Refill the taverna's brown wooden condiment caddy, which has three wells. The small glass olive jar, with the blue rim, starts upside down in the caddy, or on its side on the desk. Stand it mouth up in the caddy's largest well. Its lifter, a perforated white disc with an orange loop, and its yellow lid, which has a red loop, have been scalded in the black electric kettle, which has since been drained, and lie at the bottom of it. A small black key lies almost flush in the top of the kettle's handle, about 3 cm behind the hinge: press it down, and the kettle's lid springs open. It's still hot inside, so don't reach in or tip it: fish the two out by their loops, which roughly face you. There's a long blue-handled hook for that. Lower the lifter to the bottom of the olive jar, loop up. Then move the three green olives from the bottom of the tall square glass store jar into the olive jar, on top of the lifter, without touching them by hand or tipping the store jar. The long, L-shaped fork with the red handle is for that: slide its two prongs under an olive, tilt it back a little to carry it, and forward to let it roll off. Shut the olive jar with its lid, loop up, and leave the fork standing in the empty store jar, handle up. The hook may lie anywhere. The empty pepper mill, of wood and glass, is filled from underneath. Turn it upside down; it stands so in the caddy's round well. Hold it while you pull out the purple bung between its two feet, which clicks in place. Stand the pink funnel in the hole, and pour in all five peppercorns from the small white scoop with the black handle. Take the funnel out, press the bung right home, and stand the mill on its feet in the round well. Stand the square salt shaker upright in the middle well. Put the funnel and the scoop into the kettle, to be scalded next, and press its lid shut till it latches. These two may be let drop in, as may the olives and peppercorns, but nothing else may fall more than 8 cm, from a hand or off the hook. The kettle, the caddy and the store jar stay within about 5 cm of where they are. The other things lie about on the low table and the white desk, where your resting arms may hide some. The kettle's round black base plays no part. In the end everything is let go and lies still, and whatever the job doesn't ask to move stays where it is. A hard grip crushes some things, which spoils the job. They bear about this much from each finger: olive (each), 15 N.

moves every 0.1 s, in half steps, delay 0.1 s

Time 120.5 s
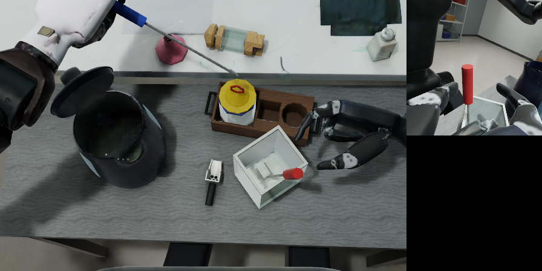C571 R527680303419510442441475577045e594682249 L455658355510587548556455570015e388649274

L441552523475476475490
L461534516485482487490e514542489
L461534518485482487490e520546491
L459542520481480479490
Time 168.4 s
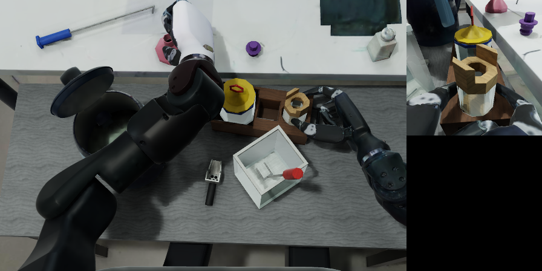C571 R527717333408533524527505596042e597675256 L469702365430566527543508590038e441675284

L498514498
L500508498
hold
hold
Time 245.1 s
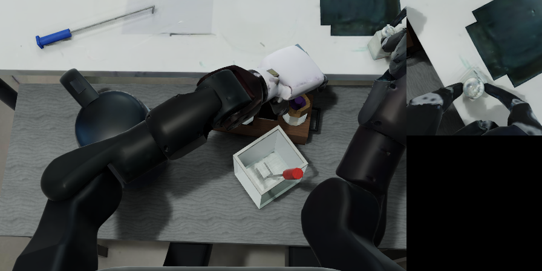C571 R565696359471593522553497585022e533671276 L527707335503600501588497548061e445668289

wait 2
L498508500498500500500
L498514500496500502500
L500516500494500502500
L502518498
L502516496496500502500
L506516494
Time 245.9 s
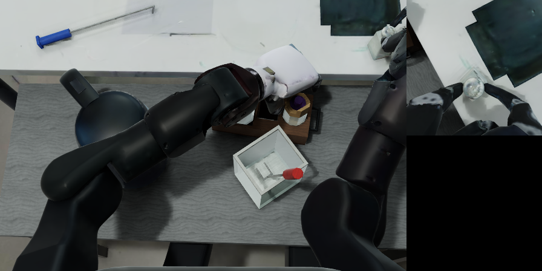C571 R565696359472593522553497585022e533671276 L525710336501600499587500550061e445669289

L506514494496502500500
L506510494
L506504494
L508500494
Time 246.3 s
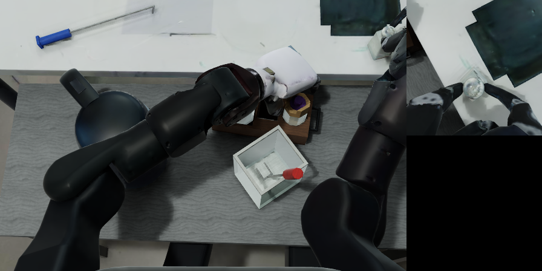C571 R565696359472593522553497585022e533671276 L524712336500600497586501551061e446669289

L508500494
L508502496
L506502496
L502502498
L500500500
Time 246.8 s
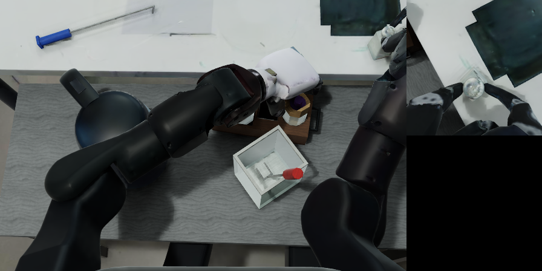C571 R565696359472593522553497585022e533671276 L525712336501600497587501550061e446669289

hold
L502502498500500500460
L502504496500500500460
L502502498500500500460
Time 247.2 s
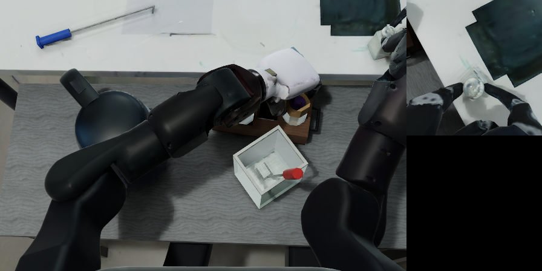C571 R565696359472593522553497585022e533671276 L525712336501600497587501550045e446669289

L502504498500500500464
L502504498500500500464
L502502498500500500464
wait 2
L502502498
hold
R500470500500498500490 L500492498
R502440500502496500490 L498482498
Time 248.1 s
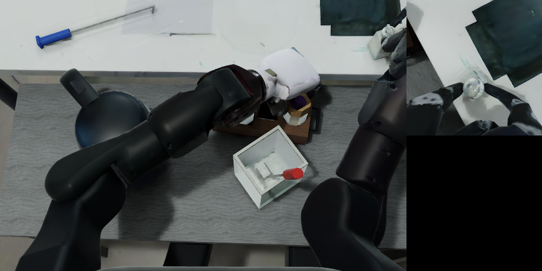C571 R565696359471593521553498585022e533671277 L525712335501600497587501549041e446669289

R504434506506496498490 L496482500
R517442511516486497490 L496474502
R524456509522474499490 L498466502
R538472502524472497490 L498460504
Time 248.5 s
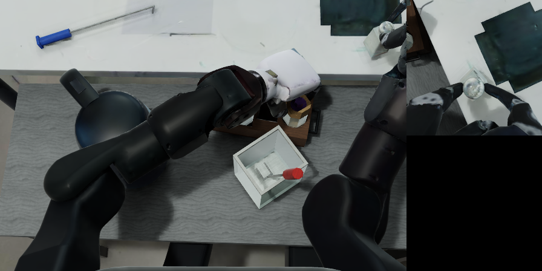C571 R562689359467592520544496590022e535671277 L525711334500600496587502549041e446669289

R546488494522474497490 L500454506
R532494491518472497490 L500450508
R522494489516470497490 L500448508
R508490490516472497490e563528479 L496430510500498494490
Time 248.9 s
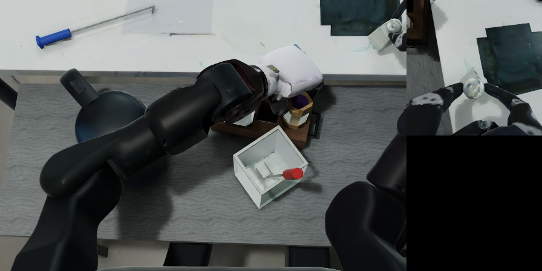C571 R565688358461589524525485596022e542675276 L525706334500600495587502549041e445667290

R500490490514474497490e563528477 L494414510500498490490
R505502488506480496490 L493420514502496492490
R495498486506476496490 L477436517495494482490
R477490487510470498490 L465444514487492471490
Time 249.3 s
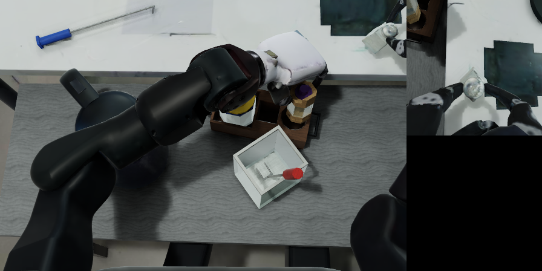C571 R563687355456586524507477597022e551679272 L526695333504600494587500549041e444663292

R461488486510464500490e549512484 L451446520484488465490
R455492484508464500490e555510483 L449452518482488465490
R461504478502466494490 L453454516482490465490
R455506476500466496490 L455452514484490465490
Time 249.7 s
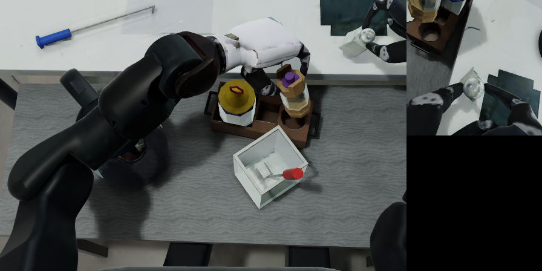C571 R553685351449584516481470593022e557681269 L519685334528594481583486555041e434665290

R465498488502478498490 L467468514491492478490
R459500490496482500490e528500495 L469472511493492482490
R443502483492480500490e528500497 L470466505491494478490
R447510480490480496490 L468460507491494476490
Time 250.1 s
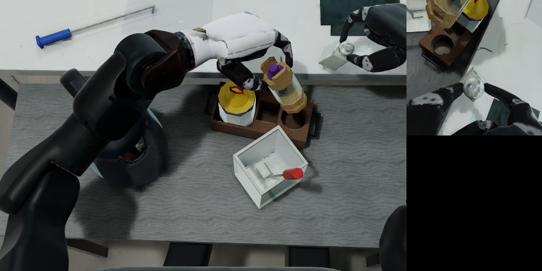C571 R543687347446584505465472589022e560682268 L514680335544586474577479560041e429668287

R449512478486484499490 L460464510489492476490
R439512479482486499490e502496504 L460464506489492476490e479520481
R427510479482488501490e502496506 L460464506489492476490e481520479
R431516477482488497490 L460462500487494475490
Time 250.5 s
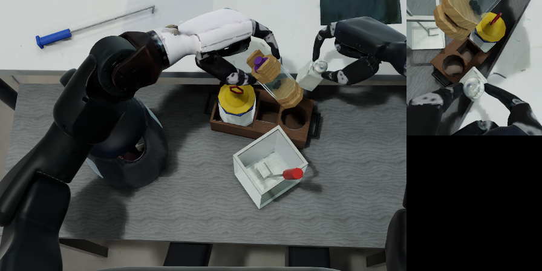C571 R532691342447584488455484588022e561682268 L509674335558575469571472565041e425672284

R437516479482490497490 L456460498487494475490
R437512483482490499490 L458464500489494478490
R449526490488492501490e506494506 L450460498487492475490
R468540498494496500490e524498499 L444452493483492469490
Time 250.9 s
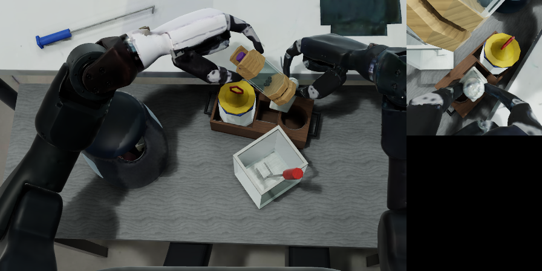C571 R523696337449583475450495586022e558682268 L503668334569563465565468569041e422675281

R494532502 L436452491480490467490
R514516505 L434454491480490467490
R508496510 L437454489480490467490
R504490510e536488506 L439456489480490467490
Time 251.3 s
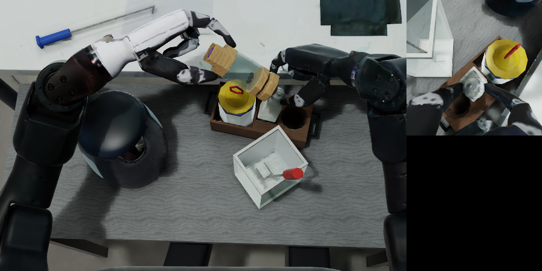C571 R518702336450581470447499585022e560682268 L493658331584537461552464577041e418680274

R502490510e542486506 L443460487482490467490
R514496509504502494490 L445462489482490467490
R508490510 L449466490480490465490
R496490504 L455468490482490465490
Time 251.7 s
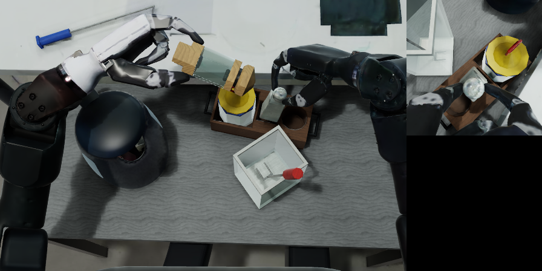C571 R519703336450582470448499585022e565681268 L483651328592511462540465585041e416686266

R494492502e528488505 L474482493491494478490e485510477
R496496500e530488505 L478484491489496478490e483510475
R506502502 L476484491487494477490
L478486493491494482490
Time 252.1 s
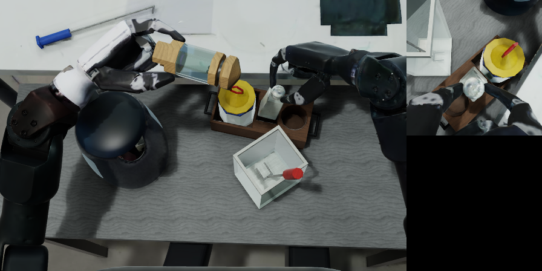C571 R518702336451582471448498585022e567680269 L479647326593490465530468590041e415689261

L480490495491494482490
R496500498 L482486493491496480490e487506479
Re522490503 L482482493491496478490e481504479
Re522490503 L488492493493496488490
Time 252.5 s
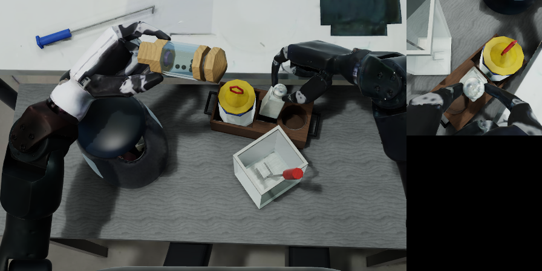C571 R518701337449581471448498585022e568679269 L475645325592474470522472593041e416692256

R506502502 L486492493495496488490
L484488493495498484490
L482486495493496482490e481500485
L488488497495496488490e472492491
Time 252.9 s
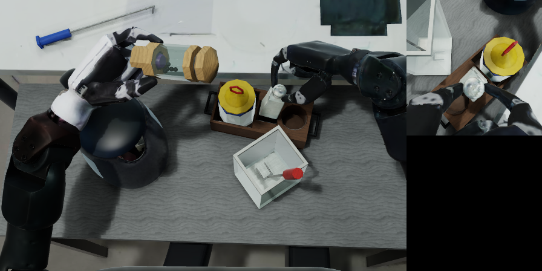C571 R518701337450582471448498585022e570678269 L473645324590466473519474595041e415694253

L496494494
Re512494501 L496494498
Re510496502 L494490498
R504502500 L494490500
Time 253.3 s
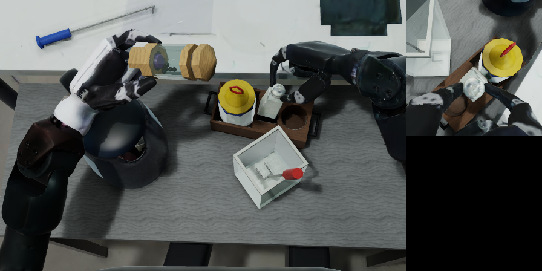C571 R518701337449581471448498585022e571678269 L473645324588460475516477596041e412693251

L494490500
L496492500
L496494500
L498496500
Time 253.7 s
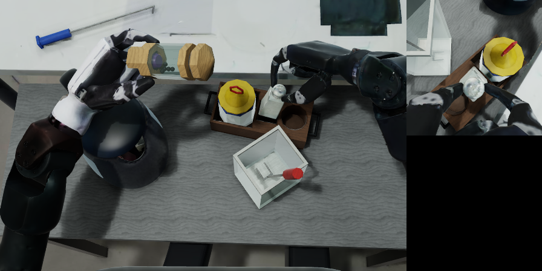C571 R518701337450582471448498585022e572678269 L472644324588460475516477596041e412693251

hold
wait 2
R496504498
R494508498502500496490
R492514498502502494490
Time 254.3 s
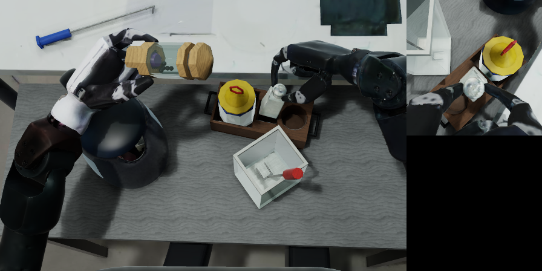C571 R518701337450582472448498586022e572678269 L472644324588460475516476596041e412693251

R490514498502502494490
R492518496
R492520496
R496516496
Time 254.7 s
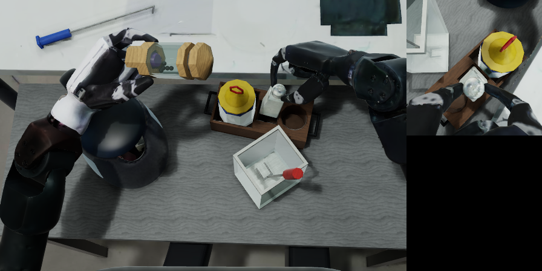C571 R518703337453584474449498586022e571678269 L472644324588460475516476596041e412693251

R500516498
R504518500
R506516502
R508514502
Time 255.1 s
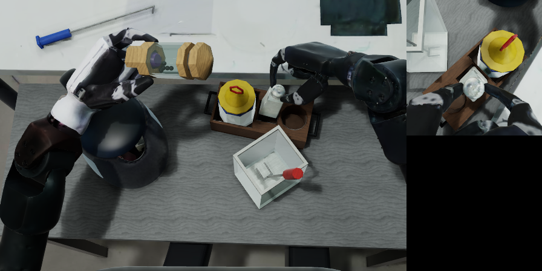C571 R518704338452584474449498586022e571678269 L472644324588460475516476596041e412693251

R502514498502500496490
R496514496504500492490
R492516494505500488490
R494520492505500488490
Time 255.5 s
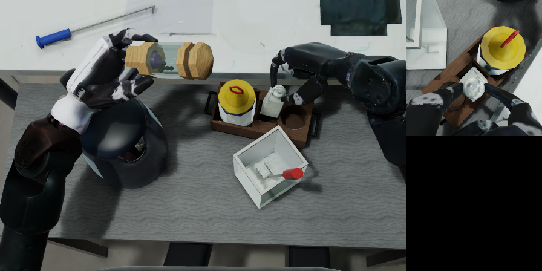C571 R518705338454585475449497586022e571678269 L472644324588460475516476596041e412693251

R491522488503500488490
R489524486503500488490
R489526486501500488490
R489530484501500488490
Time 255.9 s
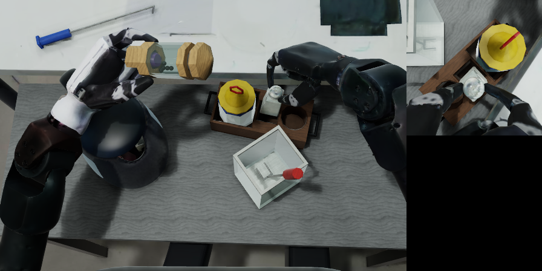C571 R517706338462590481449496586022e571679268 L472644324588460475516476596041e412693251

R500500500500500500490
R500500500500500500490
R502504500
R500506498
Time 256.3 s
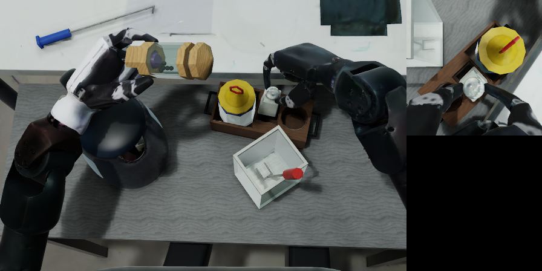C571 R515706338463591482448496586022e570680268 L472644324588460475516476596041e412693251

R502506500
R502506500
R502498498
R502490496
R498490490500500492490
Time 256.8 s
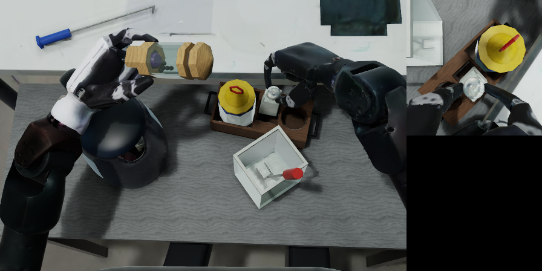C571 R516706338464592483449496586022e570680268 L472644324588460475516476596041e412693251

R491492488501500488490
R487494487501498488490
R487496489502498490490
R490502492
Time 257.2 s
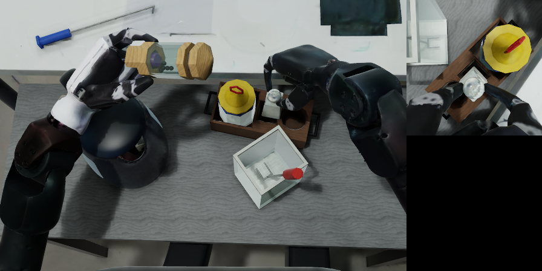C571 R516705336471594483450500586022e570679268 L472644324588460475516476596041e412693251

R492506496
R494506498
R496504498e488508497
R494502498e488508497
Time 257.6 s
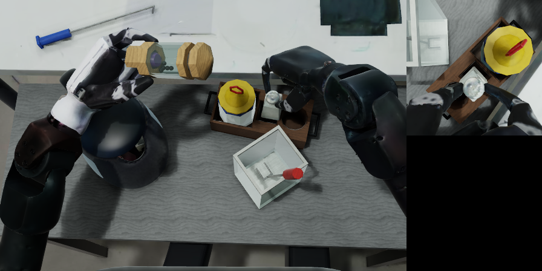C571 R515705335473595484449500586022e570680268 L472644324588460475516476596041e412693251

R492504494
R496506494
R498506496
R498504496
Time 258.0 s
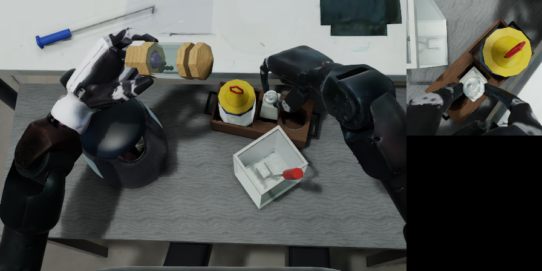C571 R515705335473595484449500586022e569680268 L472644324588460475516476596041e412693251

hold
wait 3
R498502500
R496504502
R496506502
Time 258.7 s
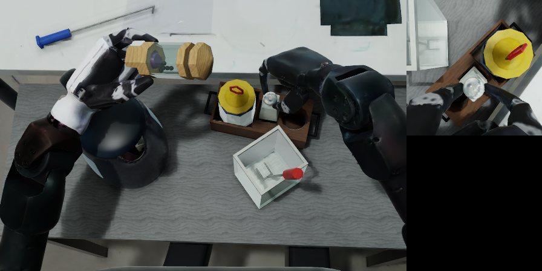C571 R514706335473595483449500586022e568680268 L472644324588460475516476596041e412693251

R498508500
R500508502
R500510502
R500512502
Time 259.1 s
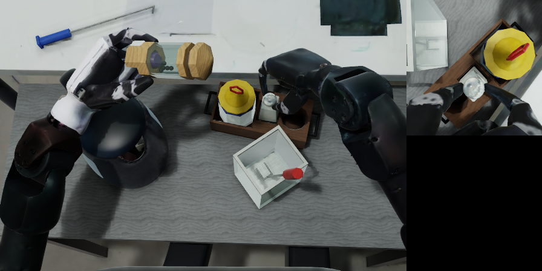C571 R514707335473595483449501586022e568681267 L472644324588460475516476596041e412693251

R498514500
R500512500
R498514500
R500516500e490510492
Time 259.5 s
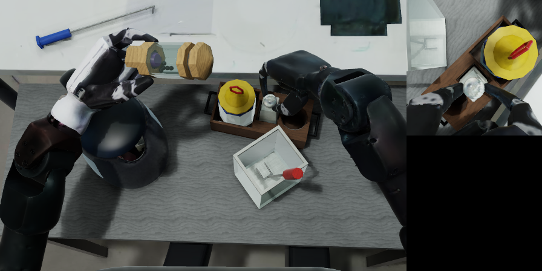C571 R514709335472595483449500586022e567681267 L472644324588460475516476596041e412693251

R500514500e490510492
R498514498
R498514500
R498512500
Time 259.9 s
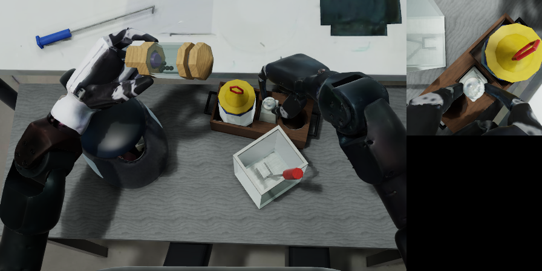C571 R514712335473595483448501586022e566683266 L472644324588460475516476596041e412693251

R500514500
R500514502
R500512500
R500512500
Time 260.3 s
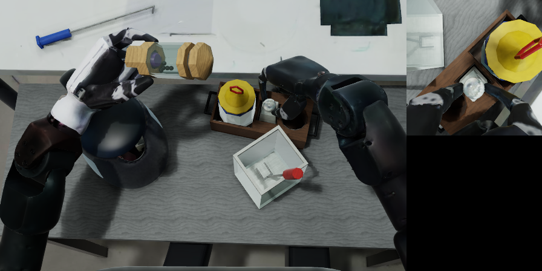C571 R514714335472595483449500586022e566683265 L472644324588460475516476596041e412693251

R500514500
R500514502
R500516500
R500516500
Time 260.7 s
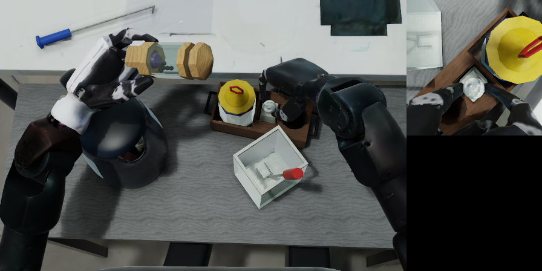C571 R514716335472595483449500586022e565684265 L472644324588460475516476596041e412693251

R498514500
R500508500
R500500500
hold
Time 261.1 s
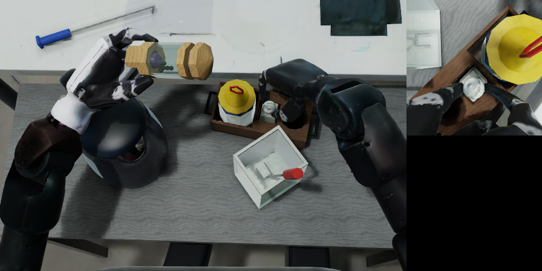C571 R514717335472595484449500586022e565684264 L472644324588460475516476596041e412693251

hold
hold
R500500500500500500515
R500502500500500500515
R500500500500500500512
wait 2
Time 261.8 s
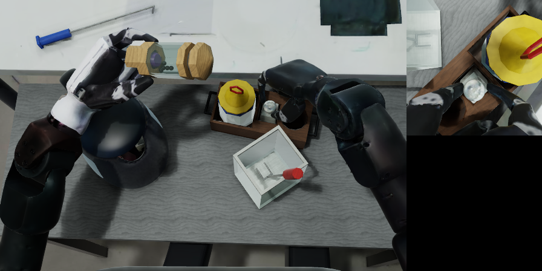C571 R514717335472595483449500586027e565684264 L472644324588460475516476596041e412693251

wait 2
R502498498
R504494496
R504474498
R502454500
R504426506504498504500
R507404514508498506500
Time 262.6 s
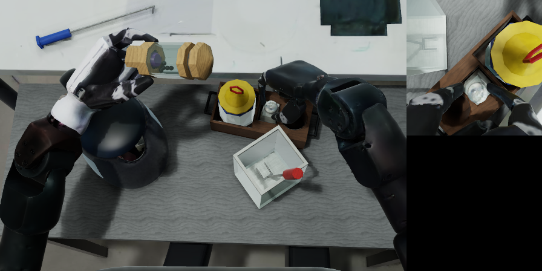C571 R514714334472594481448502586027e566684265 L472644324588460475516476596041e412693251

R502390506515498517500
R492386492521496529500
R489392480524496535500
R491404472520496535500
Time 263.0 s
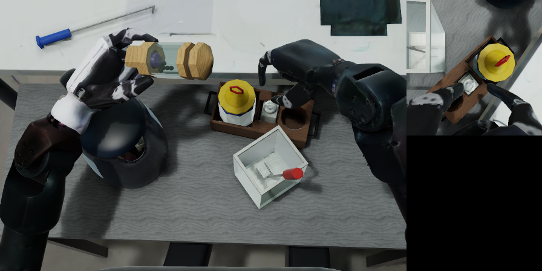C571 R513693333459591489447486584027e569682266 L472644324588460475516476596041e412693251

R491408470520496535500
R489406471522498535500
R487406471522498535500
R485406471522496537500
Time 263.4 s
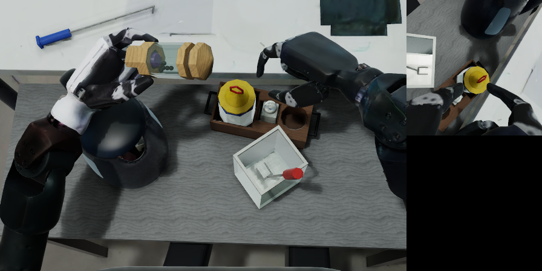C571 R511675329439579499452463580027e570685261 L472644324588460475516476596041e412693251

R481404469522496537500
R481404469522496537500
R478402467522494537500
R479402469522494537500
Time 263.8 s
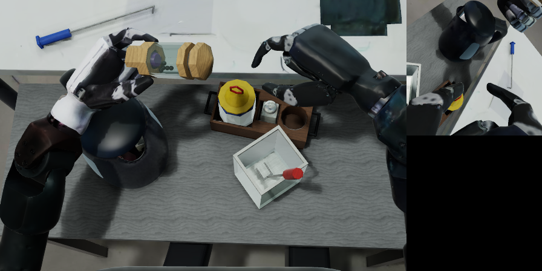C571 R508658324421561507462442572027e566688259 L472644324588460475516476596041e412693251

R479400469522494537500
R479400469522494537500
R481410471522496533500
R481422473519496527500
